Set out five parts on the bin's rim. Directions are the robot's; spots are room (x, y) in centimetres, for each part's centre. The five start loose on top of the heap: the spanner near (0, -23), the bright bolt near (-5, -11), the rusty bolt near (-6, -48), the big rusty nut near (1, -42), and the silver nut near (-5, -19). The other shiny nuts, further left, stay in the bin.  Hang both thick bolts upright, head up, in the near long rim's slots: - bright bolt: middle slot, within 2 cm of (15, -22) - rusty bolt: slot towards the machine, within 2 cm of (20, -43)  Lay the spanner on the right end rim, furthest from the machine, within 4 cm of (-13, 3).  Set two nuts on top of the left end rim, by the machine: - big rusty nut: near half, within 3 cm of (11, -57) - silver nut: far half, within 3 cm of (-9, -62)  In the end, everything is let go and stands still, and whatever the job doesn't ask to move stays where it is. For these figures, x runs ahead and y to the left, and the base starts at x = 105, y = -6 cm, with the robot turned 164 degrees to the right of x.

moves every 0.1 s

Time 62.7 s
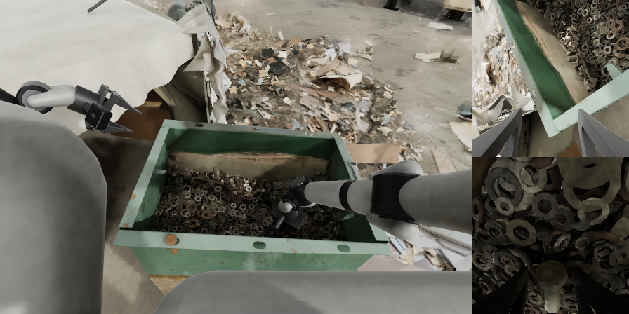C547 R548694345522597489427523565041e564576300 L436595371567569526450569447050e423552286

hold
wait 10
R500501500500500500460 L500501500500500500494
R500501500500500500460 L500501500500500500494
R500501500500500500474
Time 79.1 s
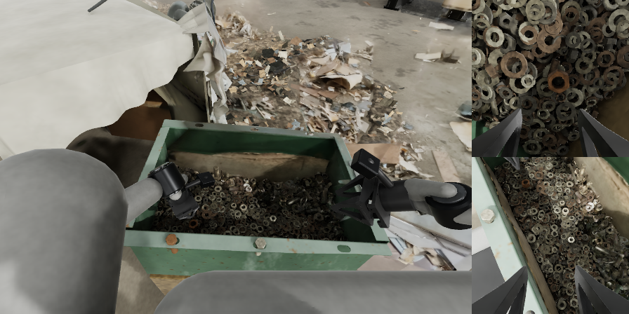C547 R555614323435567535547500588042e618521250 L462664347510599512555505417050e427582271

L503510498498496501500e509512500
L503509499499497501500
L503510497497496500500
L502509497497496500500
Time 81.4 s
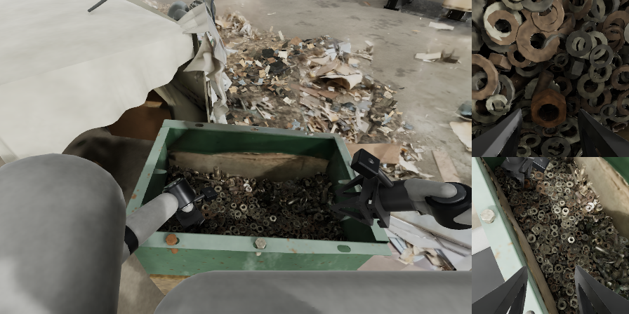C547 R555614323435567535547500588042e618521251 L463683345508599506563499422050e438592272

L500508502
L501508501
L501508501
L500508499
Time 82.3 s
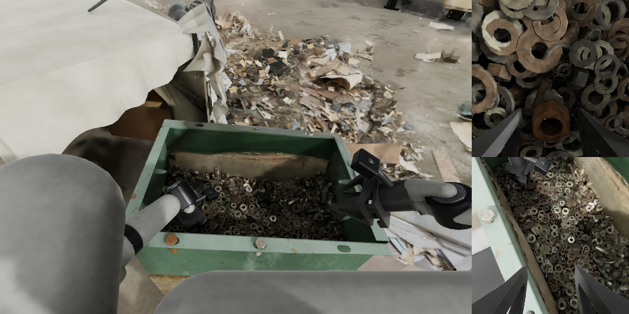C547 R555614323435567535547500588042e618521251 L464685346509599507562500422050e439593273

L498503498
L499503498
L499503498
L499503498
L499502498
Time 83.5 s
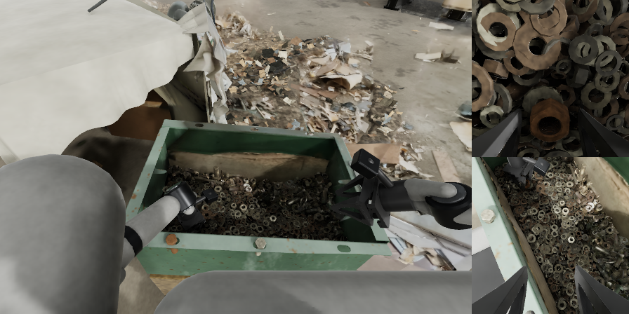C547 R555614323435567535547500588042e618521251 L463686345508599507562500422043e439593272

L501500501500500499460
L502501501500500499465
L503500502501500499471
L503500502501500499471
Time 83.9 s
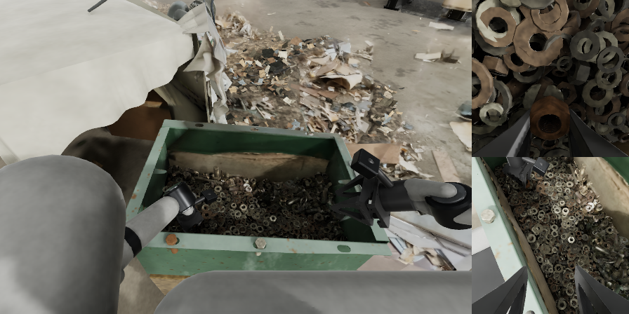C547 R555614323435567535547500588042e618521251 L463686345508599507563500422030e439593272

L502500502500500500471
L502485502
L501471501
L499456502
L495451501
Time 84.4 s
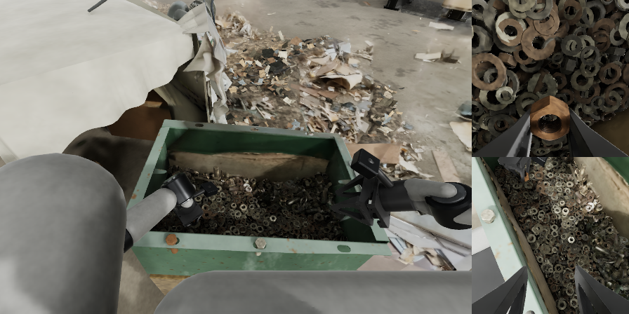C547 R555614323435567535547500588042e618521251 L464673345509599507563500422030e434589271

L495448500
L496448499
L492450499
L487452499500499500490
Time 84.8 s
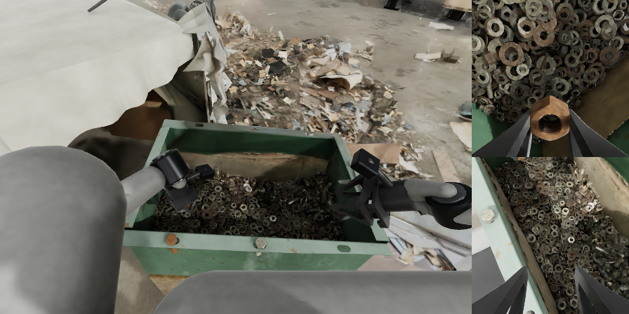C547 R555614323435567535547500588042e618521251 L463653344509599507562500422030e425579272

L480457498
L474459498
L468464497
L465467497
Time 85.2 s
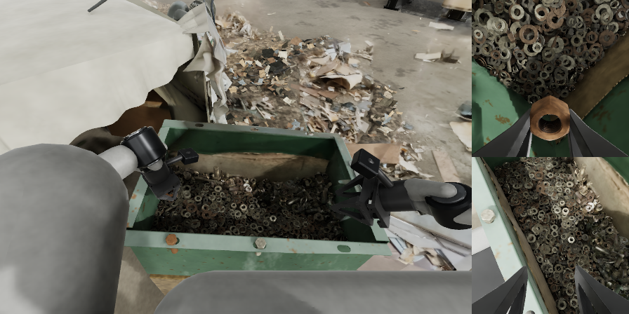C547 R555614323435567535547500588042e618521251 L452636344509599507563500423030e417568269

L464476497
L467484496
L474493492
L478497493
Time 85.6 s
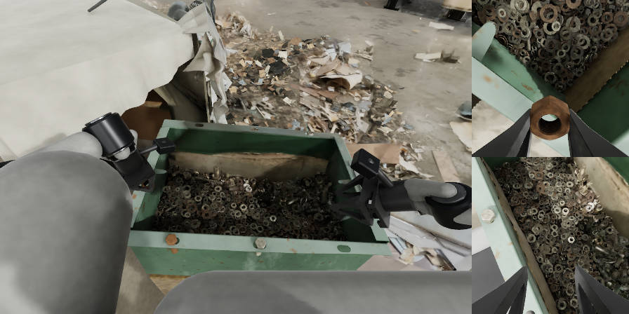C547 R555614323435567535547500588042e618521251 L439629344508599508563501423030e412559264

L482498495
L484500495499499500490
L489501495
L495507497
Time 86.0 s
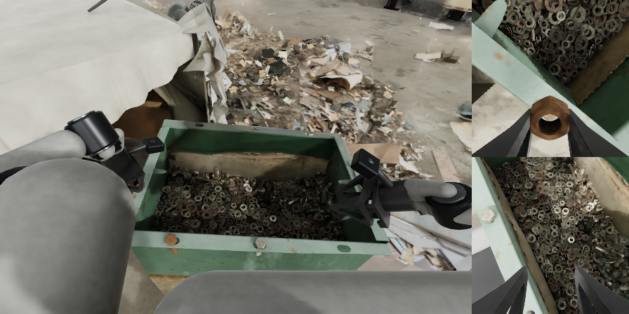C547 R555614323435567535547500588042e618521251 L434628343508599508564500423030e410556262

L499510498
L499510499
L500510500
L500510500
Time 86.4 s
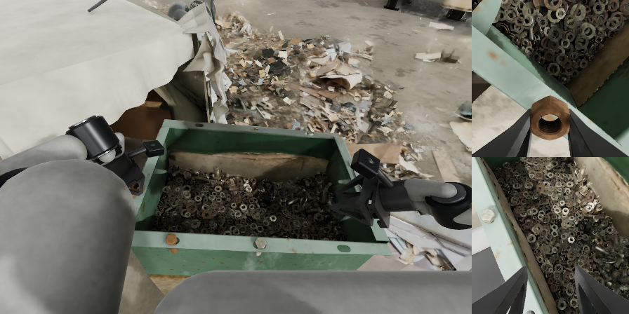C547 R555614323435567535547500588042e618521251 L434631342509599507564500423030e410557262

L500510501
L500508500
L500505500
L500503500
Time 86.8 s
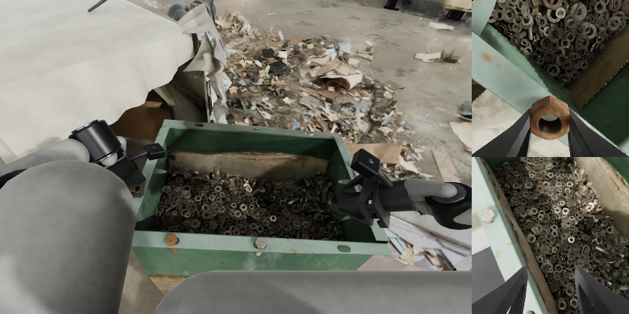C547 R555614323435567535547500588042e618521251 L434633342509599507564500423030e411559262

L500502501
L500502501
hold
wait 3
L499501500500500500514
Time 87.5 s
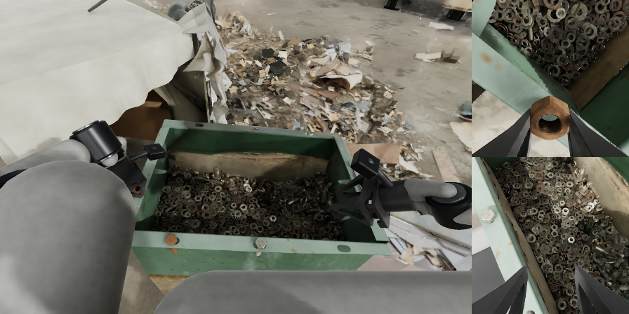C547 R555614323435567535547500588042e618521251 L434633342509599507564500423030e411559262

L500501500500500500513
L500501500500500500512
hold
hold
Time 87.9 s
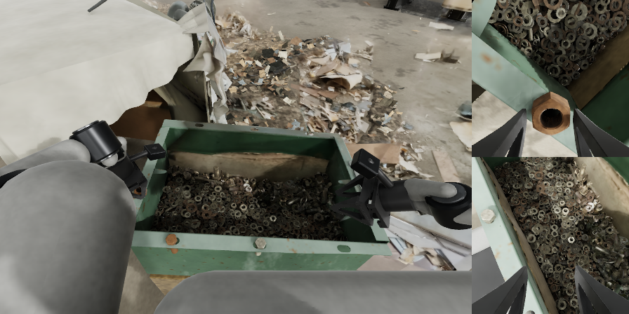C547 R555614323435567535547500588042e618521251 L434633342509599507564500423041e411559262

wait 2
L503489501501499500500
L506478501501498499500
L520487502503496496500
L530502504505493494500
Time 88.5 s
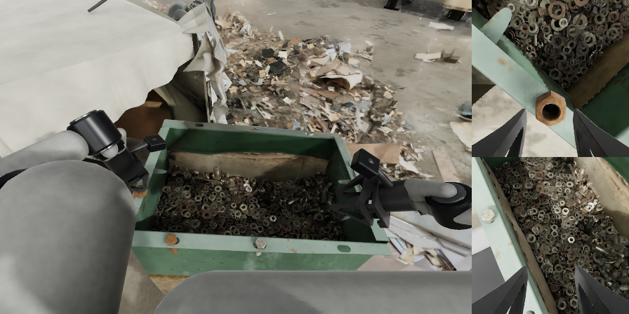C547 R555614323435567535547500588042e618521251 L437627345509599513568503426041e411560262

L533511500504494493500
L535518496501496493500
L533517501502495495500
L535516504503496495500
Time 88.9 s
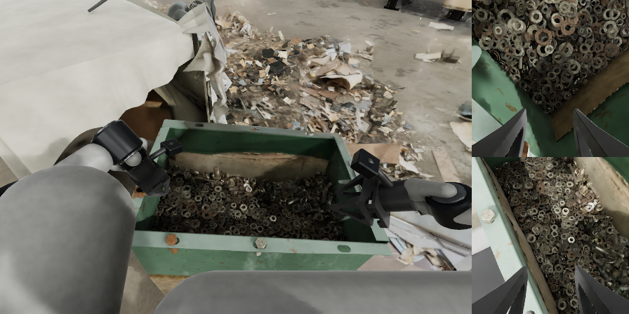C547 R555614323435567535547500588042e618521251 L449633345515597517572500431041e415571262

L535515504503497496500e516525507
L535518502502497497500e517524508
L536518502500497496500
L534515506501498497500
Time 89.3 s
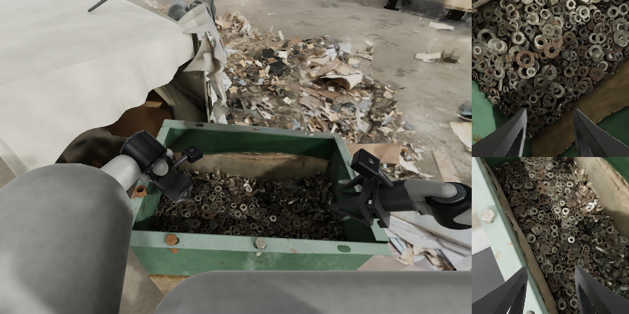C547 R555614323435567535547500588042e618521251 L463640346519596520575499434041e422581265

L533515506
L533516505501499499500
L532516506
L532517506
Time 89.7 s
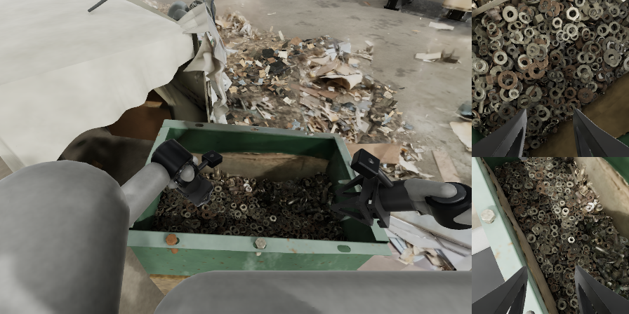C547 R555614323435567535547500588042e618521251 L475647348520596522576499435041e431590268

L533517505
L533516505500499499500
L533516506
L533517505
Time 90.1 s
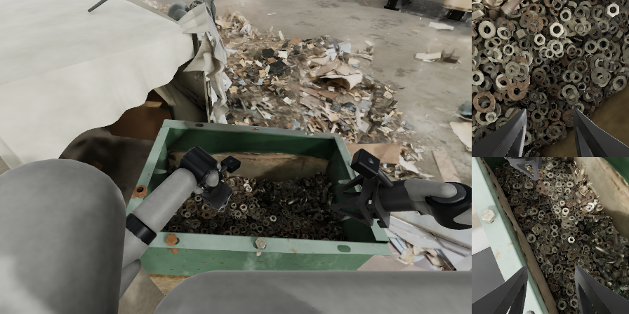C547 R555614323435567535547500588042e618521251 L489655349520596521577499436041e443596272

L534518504
L535516506
L535517505501500498500
L535517505
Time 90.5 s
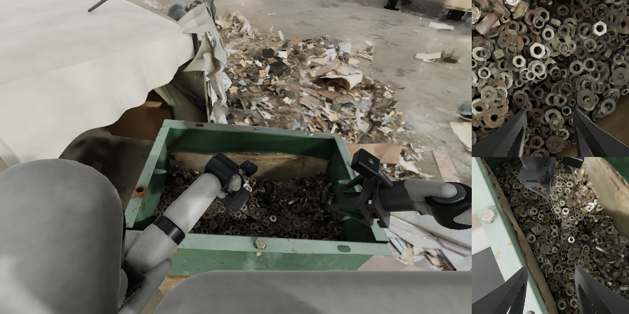C547 R555614323435567535547500588042e618521251 L502662352520595523577499436041e454600275

L534518504e525505508
L536519501e526504508
L536518502
L536515506
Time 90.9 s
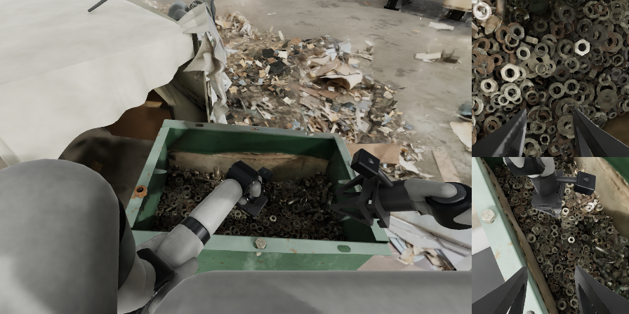C547 R555614323435567535547500588042e618521251 L515670352520595522577498437041e464601277

L532515505
L522509503
L519507503
L517508503501499500500
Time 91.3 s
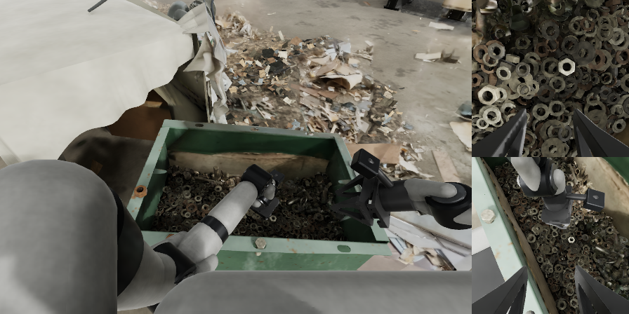C547 R555614323435567535547500588042e618521251 L523675354520595522577498437041e473601280

L516508502
L515505502
L510507501
L508506501
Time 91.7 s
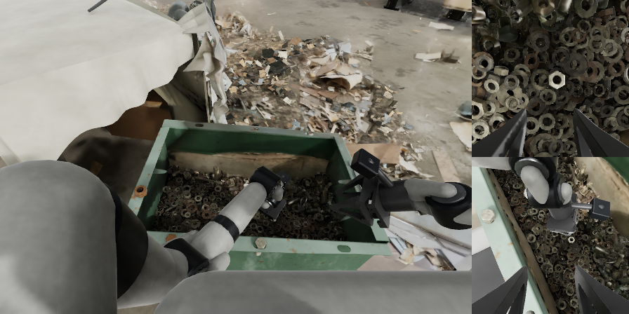C547 R555614323435567535547500588042e618521251 L528677354520595523577499437041e478601281

L507505501
L508504502
L507504502
L507503502
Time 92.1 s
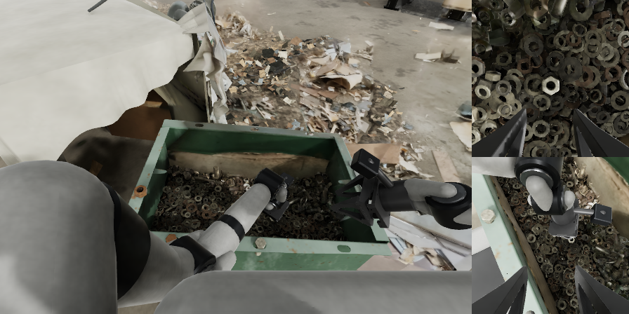C547 R555614323435567535547500588042e618521251 L531679354520595522577498437041e480600282

L504502502
L502501501
hold
hold
L501513503
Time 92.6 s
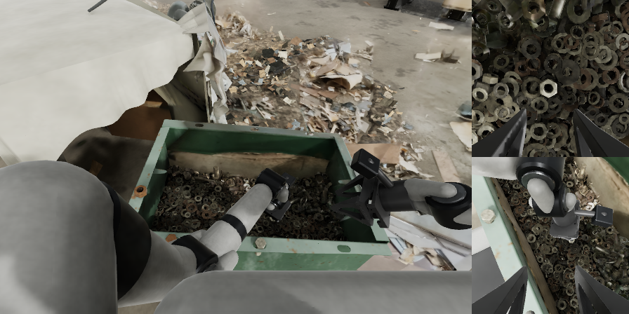C547 R555614323435567535547500588042e618521251 L532679355520595523577498437041e481600282

L502523505501499499500
L502525502
L504515503500499499500
L505510504
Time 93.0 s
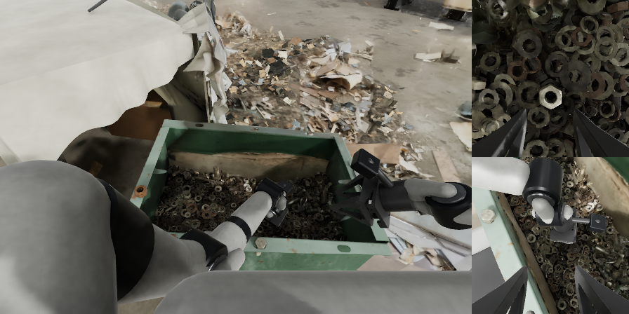C547 R555614323435567535547500588042e618521251 L532689355520595523579499438041e485598285

L504509505
L503508504
L504507502
L504506503
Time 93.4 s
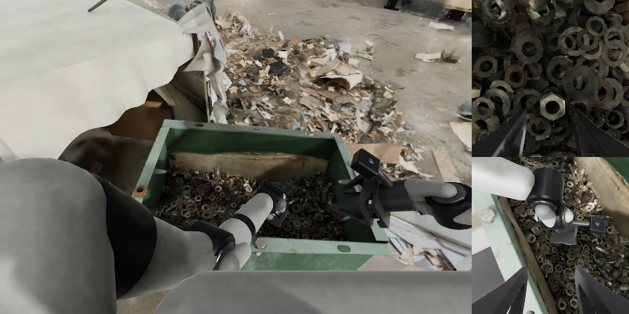C547 R555614323435567535547500588042e618521251 L532692356519595524579499439041e488596287

L504505503
L504505503
L504505503
L504501503
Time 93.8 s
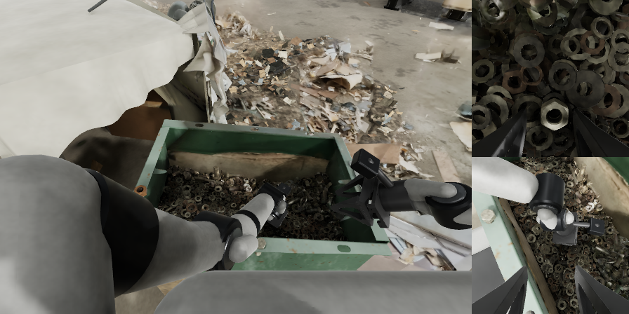C547 R555614323435567535547500588042e618521251 L532695357520595524579499439041e492592290

L504500501
hold
L502500500
hold
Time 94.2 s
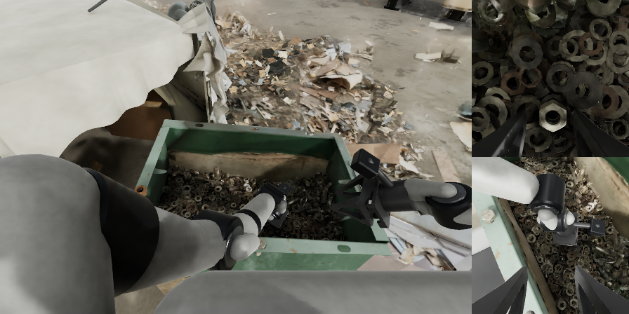C547 R555614323435567535547500588042e618521251 L533695357520595524579499438041e492592291

hold
hold
hold
hold
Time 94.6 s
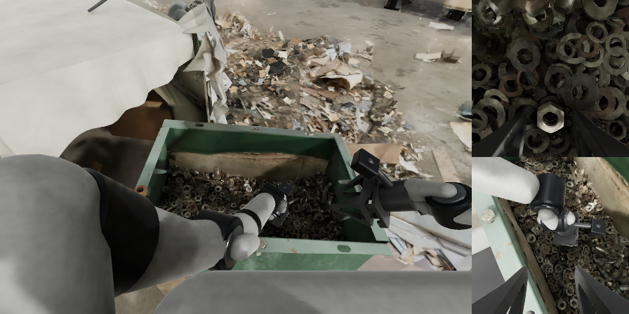C547 R555614323435567535547500588042e618521251 L533695357521595524579498438041e492592291

hold
hold
L499501500500499500460
L500501500500499500460
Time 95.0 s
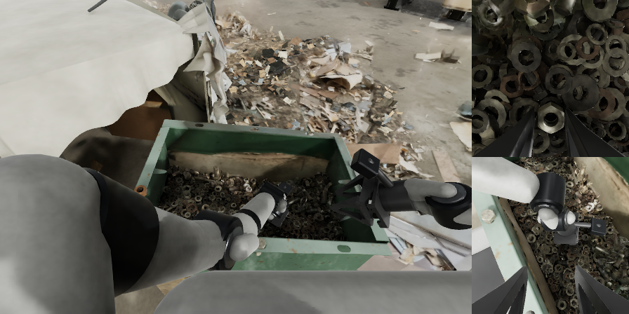C547 R555614323435567535547500588042e618521251 L533694357521595524579498439027e492592290

L499502500500500501474
L500502499500500501480
L499502499500500501480
L501501499500500500480
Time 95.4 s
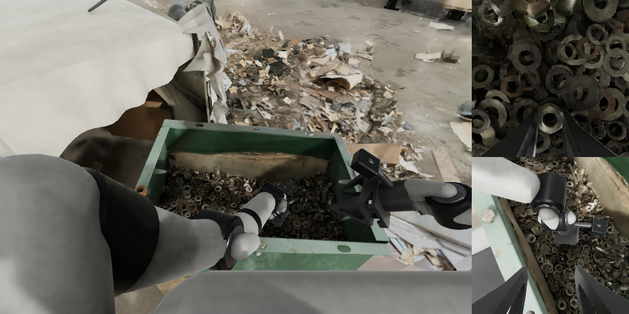C547 R555614323435567535547500588042e618521250 L533694357521595524579498439021e491592290

L497488501
L493474503
L474471509
L457474515
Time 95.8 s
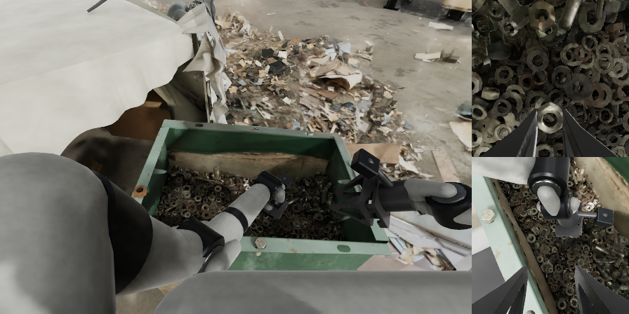C547 R555614323435567535547500588042e618521251 L532685359522594524579498438021e484596287

L449477515
L451475516
L453472518500501500490
L453472519
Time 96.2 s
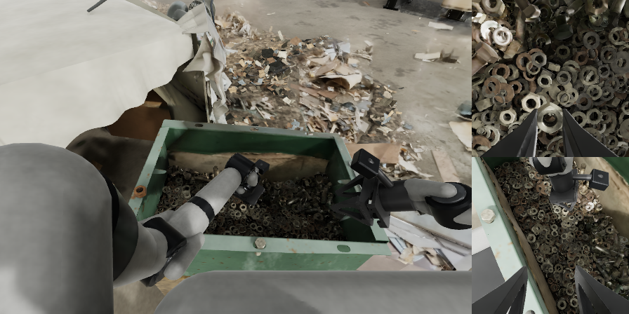C547 R555614323435567535547500588042e618521251 L510673366521595523579498438021e466594288

L452473519501501501490
L453473518
L452472518
L451470519
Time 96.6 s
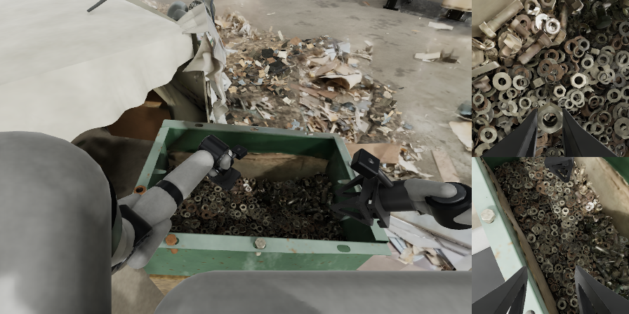C547 R555614323435567535547500588042e618521251 L492662372521595524578498437021e454587290

L452470519500501500490
L452470520
L452469521e480480504
L453469520e482480504
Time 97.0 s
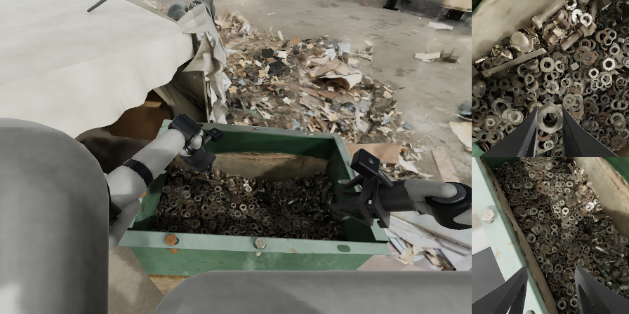C547 R555614323435567535547500588042e618521251 L476652378522595522577497437021e445579292

L453471519
L454470519501501501490
L453470519
L452469520
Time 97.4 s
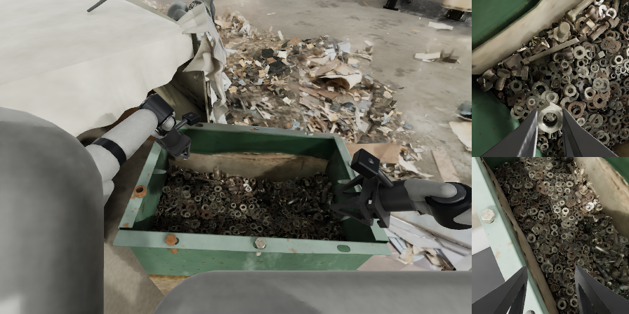C547 R555614323435567535547500588042e618521251 L455640386522595522577497436021e439568294

L458473518
L466477516
L474483512500501500490
L478488510
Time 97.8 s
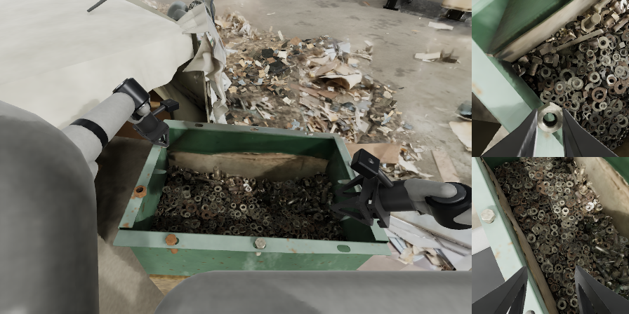C547 R555614323435567535547500588042e618521251 L440632391521595522577498436021e438560297

L484490510
L489492510
L492494508
L498501505e504504502
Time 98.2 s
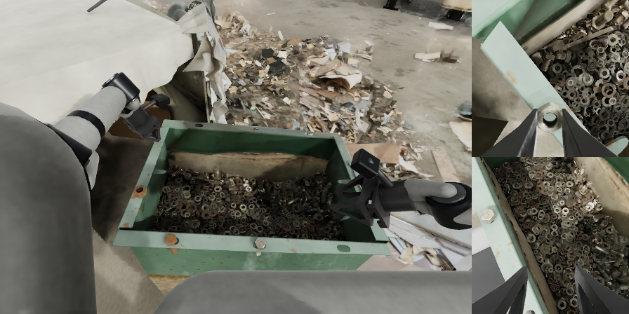C547 R555614323435567535547500588042e618521251 L434629394520595523577499437021e440557300

L503506503e503508501
L505511500
L505514498
L502513498
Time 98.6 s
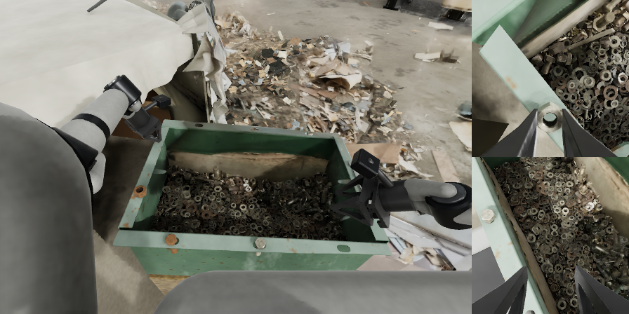C547 R555614323435567535547500588042e618521251 L435632394521595523577498436021e442559300

L501510500
L502509501
L502507500
L502504500
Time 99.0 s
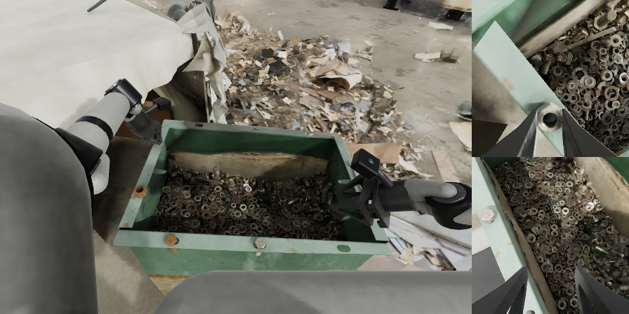C547 R555614323435567535547500588042e618521251 L435634394521595523577498436021e443559301

L501503500
L501503500
L501503500
L501503500
L501503500
L501502500
L501502500
L501502500
L501502499
hold
L499502499
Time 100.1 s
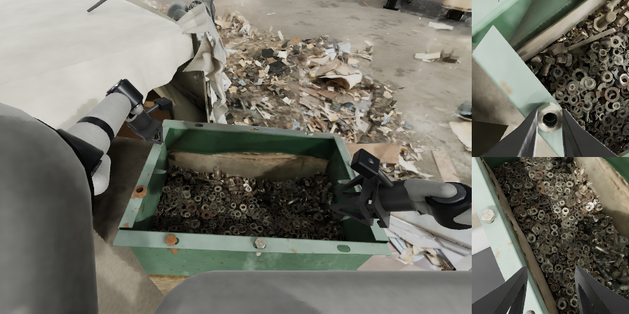C547 R555614323435567535547500588042e618521251 L436634395521595523576499435021e443560301

L498502499
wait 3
L499501500500500500518
L499501500500500500518
L500501500500500500516
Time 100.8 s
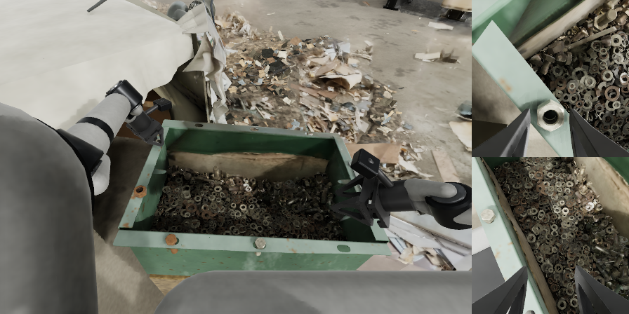C547 R555614323435567535547500588042e618521251 L435634394521595523577498436036e443560301

L501499501
hold
hold
hold
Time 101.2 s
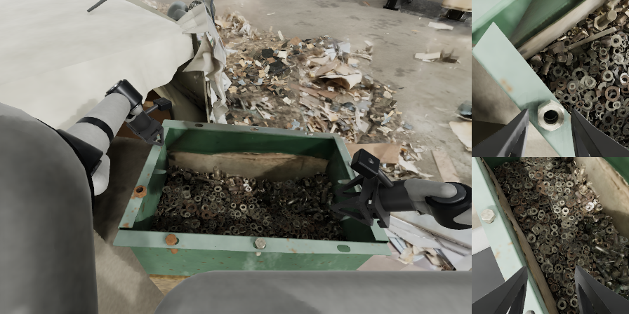C547 R555614323435567535547500588042e618521251 L435634394521595523576498436037e443560301

L501486499
L501472497
L497461489
L494455482
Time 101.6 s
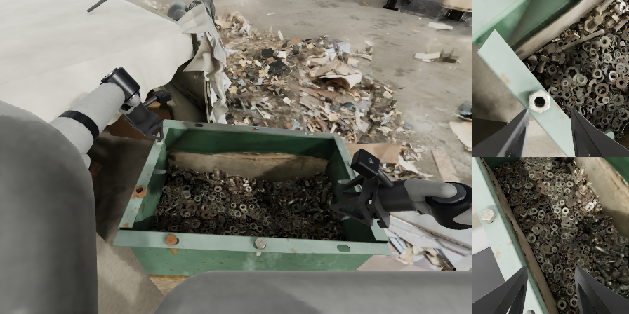C547 R555614323435567535547500588042e618521251 L437623391522595523576498435037e435557296

L492454476
L492457471
L494475482
L494494493
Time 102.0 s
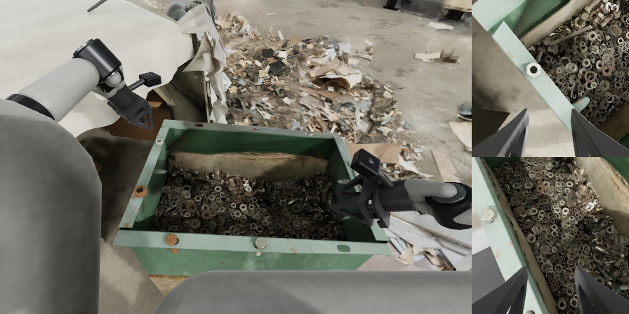C547 R555614323435567535547500588042e618521251 L435608384521595524576500435037e425550288

L498504498
L500504499
L500502499
L501502499
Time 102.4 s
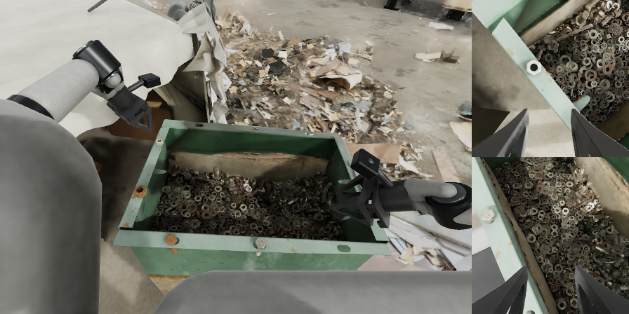C547 R555614323435567535547500588042e618521251 L435608384521595524576499436037e425550288

L501502499
L500502499
L500502499
hold
